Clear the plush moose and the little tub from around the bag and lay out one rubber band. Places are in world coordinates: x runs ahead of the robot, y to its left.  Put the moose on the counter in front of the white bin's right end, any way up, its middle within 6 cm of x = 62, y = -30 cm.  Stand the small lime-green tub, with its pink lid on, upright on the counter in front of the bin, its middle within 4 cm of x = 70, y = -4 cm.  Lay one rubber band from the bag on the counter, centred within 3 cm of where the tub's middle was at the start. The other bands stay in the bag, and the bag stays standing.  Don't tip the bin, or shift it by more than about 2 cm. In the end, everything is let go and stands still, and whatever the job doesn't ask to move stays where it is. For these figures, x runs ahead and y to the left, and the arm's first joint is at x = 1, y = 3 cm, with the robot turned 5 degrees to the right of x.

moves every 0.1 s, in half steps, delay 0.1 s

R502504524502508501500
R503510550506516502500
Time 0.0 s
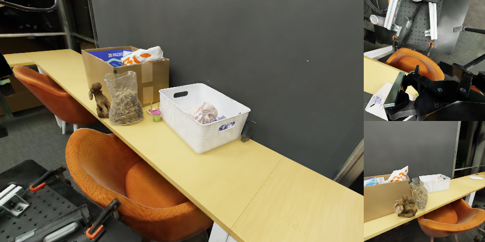C532 R393554351509600501407508535090e368464236

R504518598511532504500
R504526636514544507500
R505534669515552510500
R504538688517558513500
R505542698516560515495
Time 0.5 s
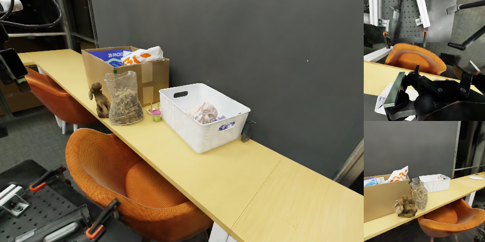C532 R394558371509599510418502557090e370459252

R503542702518562515495
R505542703518562515493
R508542702518562513500
R508540702518560513500
R507540703518560513500
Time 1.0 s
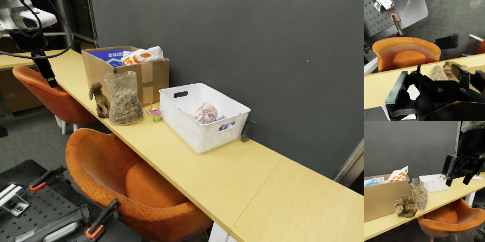C532 R395564401507598518442489581083e380455280

R506540705520562514500
R506540705522562515500
R506542707522562515495
R504542706522562515495
R505540696521558512495
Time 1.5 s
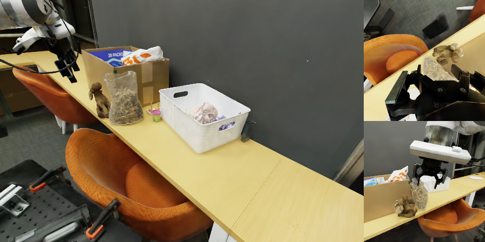C532 R397570435510596528477475594080e395463307

R505538686519554511500
R507530648514542507500
R510522617511534504500
R511512574506522500500
R510502542503514499500
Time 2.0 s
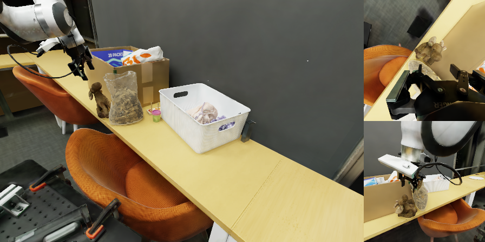C532 R397577462511593535506464593077e399477327

R509496521499508497500
R510494508499506497500
R509494504497506497500
R508496501497504497500
R506498502
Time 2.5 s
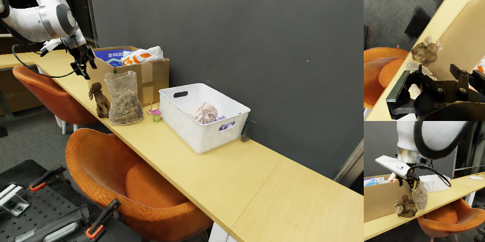C532 R397577465512593535509464593077e399480330

hold
hold
hold
hold
hold
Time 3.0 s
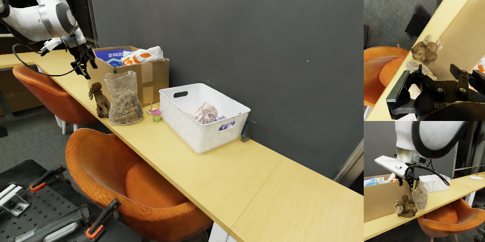C532 R398577466514593534510465593077e398481331

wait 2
R499518504
R498538510
R497566520
R496586533
R497586537
R497576542506500502500
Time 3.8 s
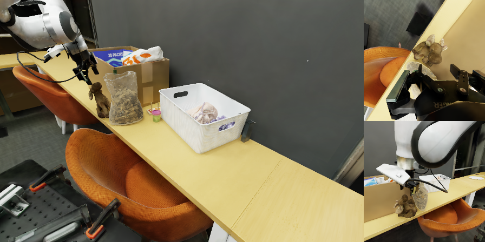C532 R398586466515594532510467594077e398485334

R500562539507500503500
R503550537507500503500
R502540535508500501500
R503536533508498501500
R501522526507498503500
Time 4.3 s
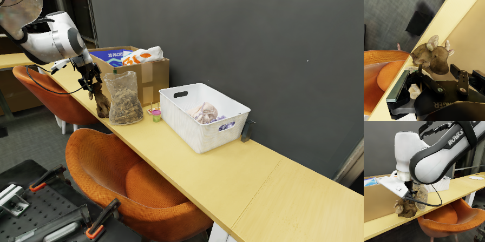C532 R399598470515594532510467594077e398493340

R499512521506498502500
R498502516506498502460
R497498514506498502460
R498498510506498502460
R499498508506498502460
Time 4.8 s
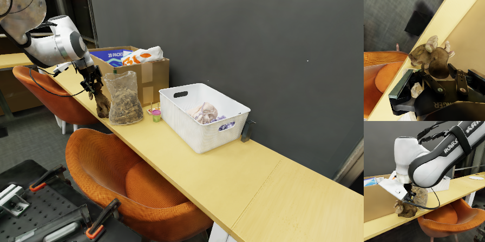C532 R399600472515593532510466594060e398496342

R499500508504498501460
R499502504504498501460
R499504502502500501461
R500504500502500501461
R499504497500500500461
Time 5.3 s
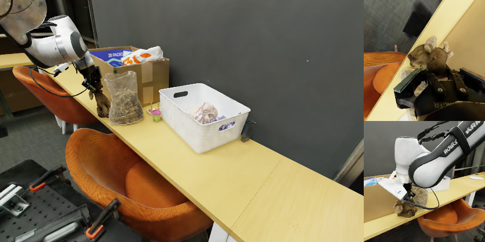C532 R399599474514593534510464593039e398496342

R499504497
R499504497
R499504497
R499502497
R496480494
R491456490
R478434466
R467414445
R453404410
R442402382
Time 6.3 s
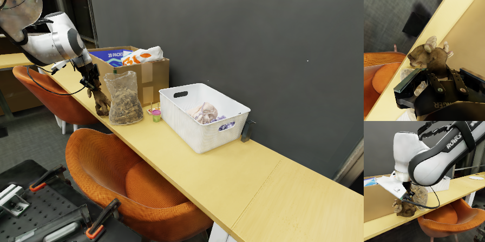C532 R397595473514592536509463592039e397493340

R447418380
R456432385
R475452414
R486466439
R493476461
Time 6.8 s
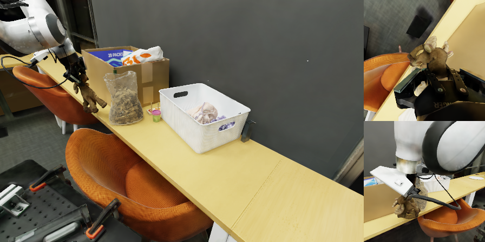C532 R389585458515593535508464593039e394479329

R495480473
R497480480
R497480484
R498482489
R496490492
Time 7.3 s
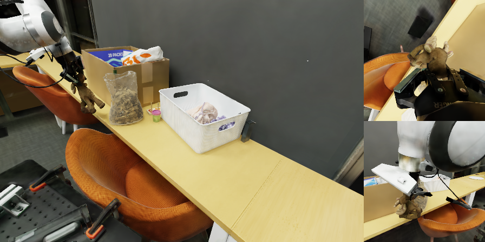C532 R389583456514593535510464593039e393476327

R498496495
hold
R499504502
R501504503
R500504504
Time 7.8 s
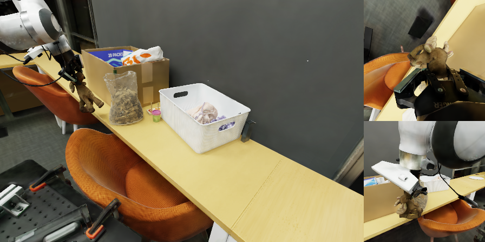C532 R388582455514593535510464593039e394475325

R500502504
R500502504
R500502504
R500502504
R500502504
R500502504
R500502504
R500502506
R509502482
R517502460
R539500414
R555496375
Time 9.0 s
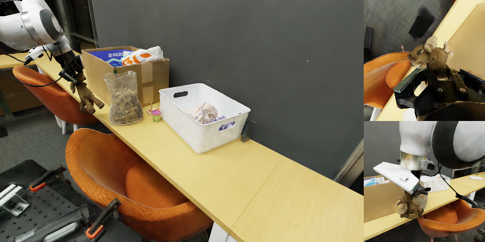C532 R390583453515593533511465593039e394474324

R583488352
R605484339504496500490
R629482345504494500490
R640484356504494500490
R647486369505494498490
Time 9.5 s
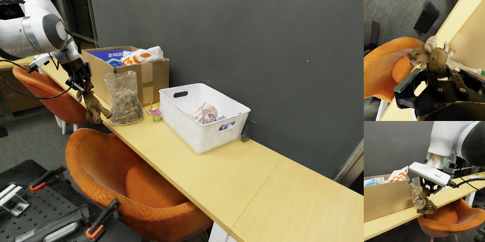C532 R411584431513594532512467593039e398465311

R649488383505496498490
R648488391506496496490
R648488395506496496490
R649488400506494496490
R651488401506494496490
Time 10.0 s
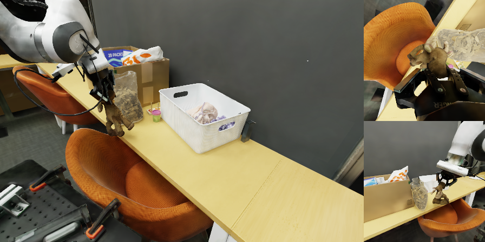C532 R438585414512594531513467594039e401461302

R652488403507494494490
R652490403507496494490
R653490406505496491490
R653490406505496491490
R654492408503496493490
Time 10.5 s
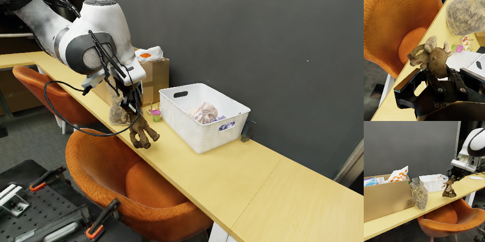C532 R467585397511594533512466593039e406461297

R656492413503496493490
R659496417502496494490
R662502422
R660510427
R658518433
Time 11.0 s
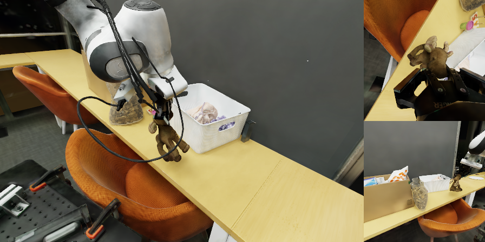C532 R496584380514593535511464592039e414462294

R650530443
R642538451
R623546463
R607552472
R577552484
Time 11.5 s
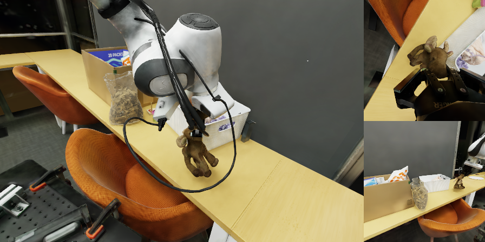C532 R521589369514593535511464592039e427469294

R555552491
R534548496
R523544496
R519528494
R517514494498500493490
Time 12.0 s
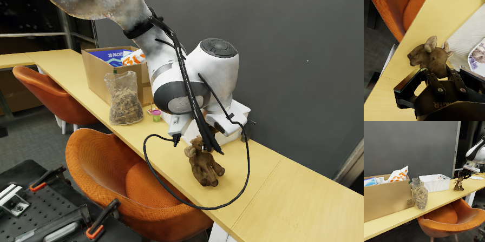C532 R527598368511593535511464593039e435475296

R520504493498500493490
R518500492498500493490
R516502491498500493490
R514502490498500493490
R514502492498500493490
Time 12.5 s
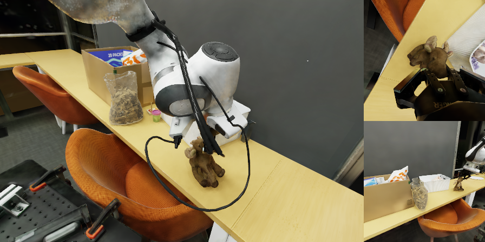C532 R528599368512593535511464592039e436476296

R509502493
R503502497
hold
hold
hold
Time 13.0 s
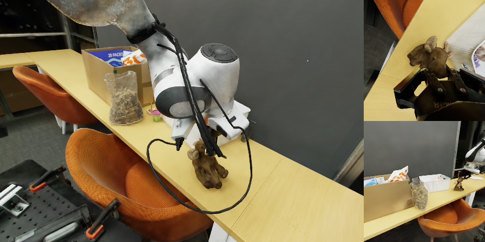C532 R529600368514593535510464593039e436477297

hold
R497500497
R497500497
R497500497
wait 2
R499498497500500500537
R499498497500500500537
R498498499500500500537
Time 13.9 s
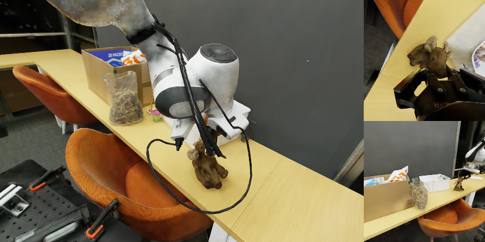C532 R529600368514593535510464593046e436477297

R498498499500500500530
R498498499500500500522
R498498499500500500513
hold
hold
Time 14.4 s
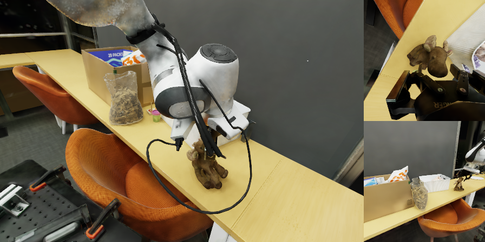C532 R529600368514593535510464593077e436476297

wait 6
R495474492
R492450482
R485412471
R476382461
R440400505500490504500
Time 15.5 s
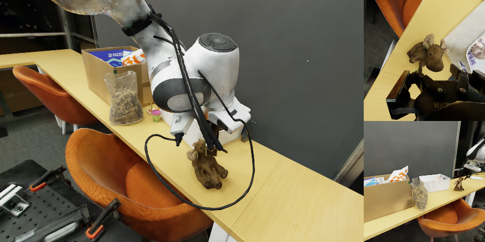C532 R530593366516592535509463593077e433473295

R408428553503480503500
R380466603503474503500
R369496632505470504500
R369508645506468502494
R379508645506470500494
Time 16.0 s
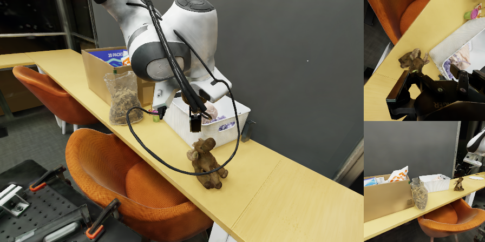C532 R510581382510592539495461592075e422466295

R390506645508470496494
R397506645508470496500
R401514651510472497500
R406524655510472497500
R419544658510472497500
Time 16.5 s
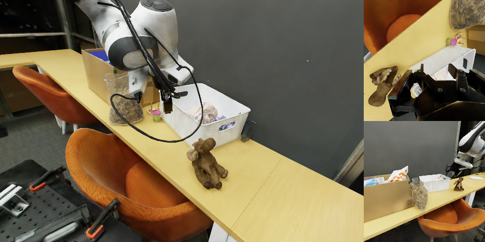C532 R488581405504590543478458588069e419467301

R433560661507474498500
R456586657507478498500
R472606654507480498500
R486620646507484498500
R494626641506486500500
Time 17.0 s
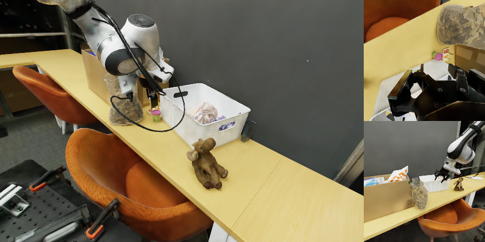C532 R471593432498588547463456581069e423477314

R504608619504490500500
R512588599504492500500
R519556569
R523532547
R523518530
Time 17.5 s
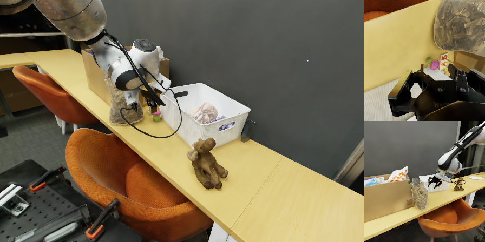C532 R468606445495587548459454579069e428490325

R522512521
R517514517
R513516516
R510518512
R507514509
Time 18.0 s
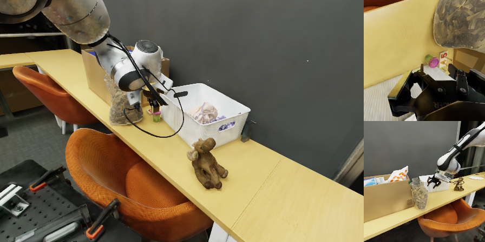C532 R470606447496587549458454578069e429493326

R504508506
hold
R498496499
R497494497
R495496496
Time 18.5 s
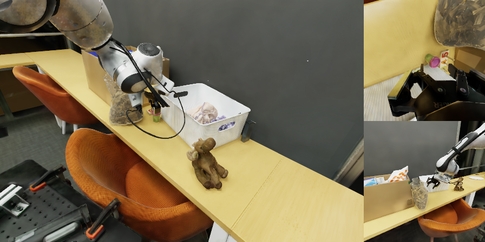C532 R472608449496587550458454578069e430495327

R496496494
R496498494
R498496495
R498496495
R498496495
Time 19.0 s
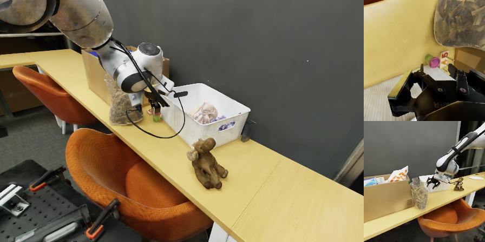C532 R471608449495587549458454578069e430495327

R498496495
R502514511500498496500
R507530528503494493500
R513554552504490489500
R519576574507488488500
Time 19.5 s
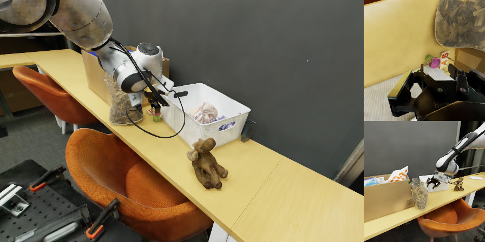C532 R471609449496587548456455578069e429497328

R524584577509488488500
R525584576508490490500
R525574565510492491500
R524562556509494493500
R520552548507496494500
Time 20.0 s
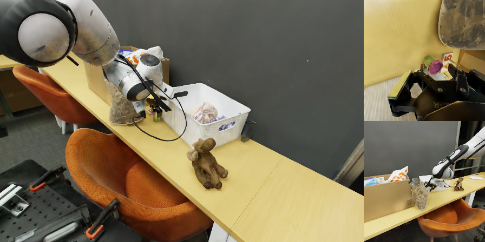C532 R472620458497587549450456575069e430509335

R518548543506496496500
R515536535506496496500
R512528526505498498500
R511520517
R511516511
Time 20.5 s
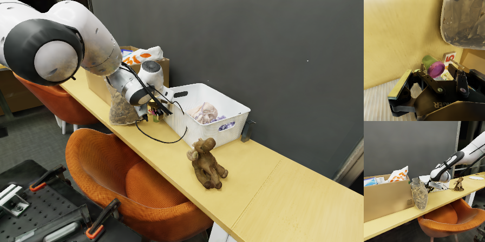C532 R473625463498586551449455574069e430517338

R510514508503498497460
R510514508503498497460
R508514507503498499460
R506512507503498499460
R501512503500498500460
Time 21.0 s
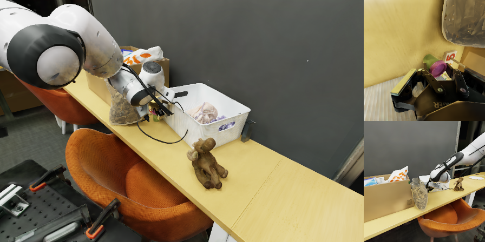C532 R474626464499586552448455573054e430519338

R499512502500498500460
R498512499500500500460
R497512497
R497512497
R497512497
R497512497
R497498486
R498484478
R498470459
R500456438
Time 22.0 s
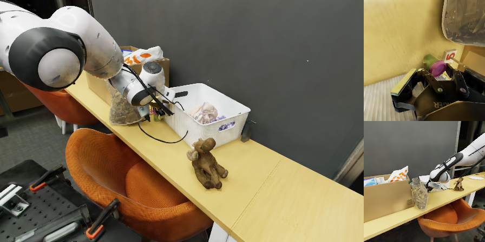C532 R475626465499586552448455573054e430519338

R499450429
R495442428
R489446445
R483452460
R481460471
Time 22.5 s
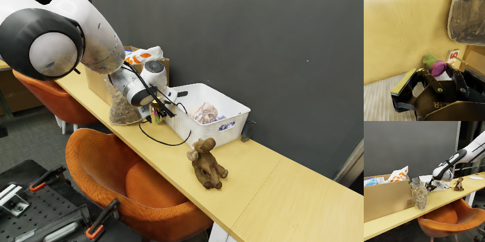C532 R477623457499586551448456573054e432513334

R482466480
R485468484
R485474482
R484486479
R482502478
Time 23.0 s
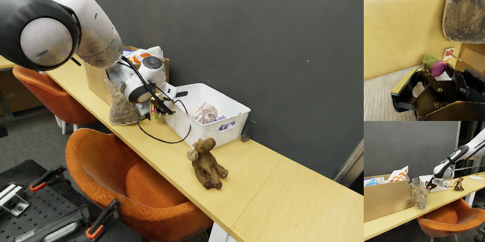C532 R477617457500585553448455572054e432508333

R484514481
R487518489
R494514498
R500508504
R504502508
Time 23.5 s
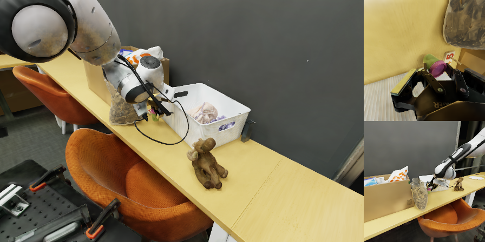C532 R474618453498586551448455573054e432505332

R505500508
R505500508
R505500508
R505500508
R504502508
R502504505
R500506504
R500506504
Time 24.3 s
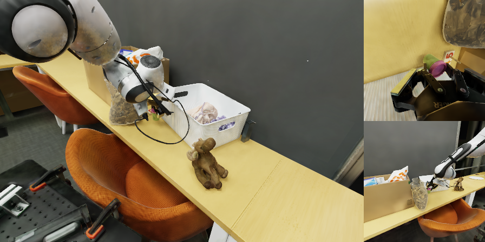C532 R475618454499586552448455573054e432505332

R500506504
R499504504
hold
hold
hold
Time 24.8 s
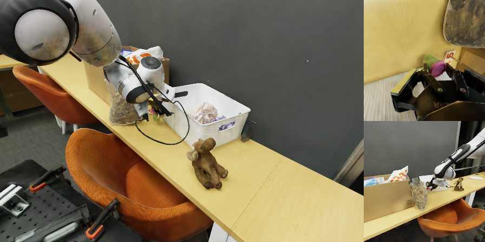C532 R475618454499585552448455573054e432506332

hold
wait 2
R504502472
R510502446
R515504403
R518502368
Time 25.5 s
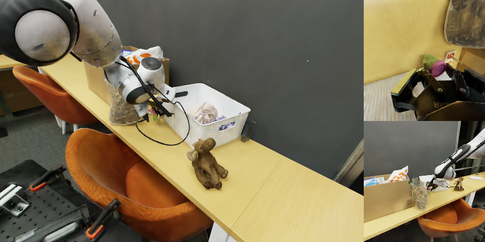C532 R476619453499585552448455573054e433506330

R516496344
R511490333
R502488353
R493492376
R485500409
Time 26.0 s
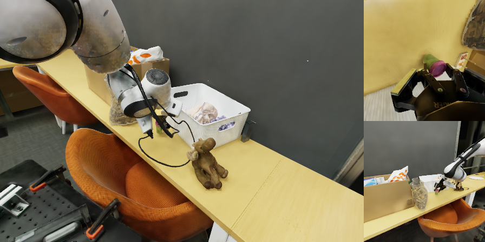C532 R483623429498585552449454573054e442500318

R480510433
R482516452
R486520463
R490512475
R493508480
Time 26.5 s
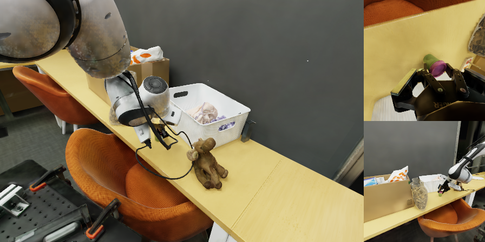C532 R481626422498586552448455573054e445498313

R493508480
R493508480
R493508480
R492508482
R494508483
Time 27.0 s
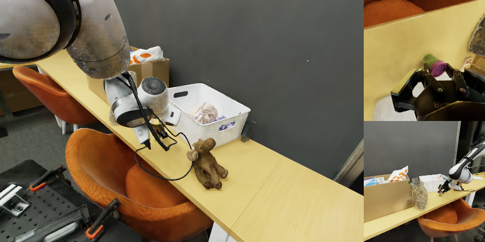C532 R481626421499585553448455572054e445498313

R495508485
R494508487
R493508489
R495508490
R495508490
R495508490
R495508490
R495508490
R495508490
R495508490
R495508490
R495508490497498501518
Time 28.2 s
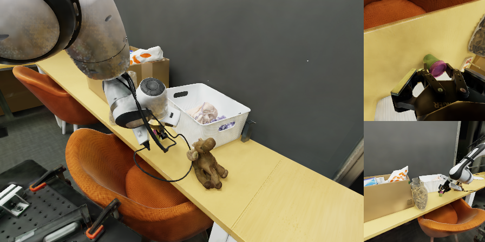C532 R481626421499585553448454572054e445498312

R495508490497498501518
R495508490497498501518
R498504495497500501512
R506492507
R508486514
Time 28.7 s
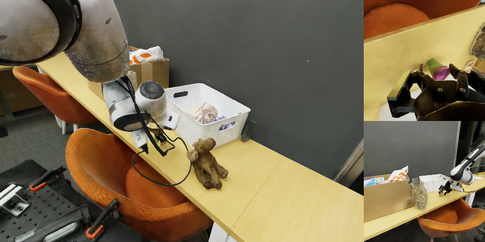C532 R480628418498586551448455573072e446498312

R508486514
R506488513
R503490510
R500494506
hold
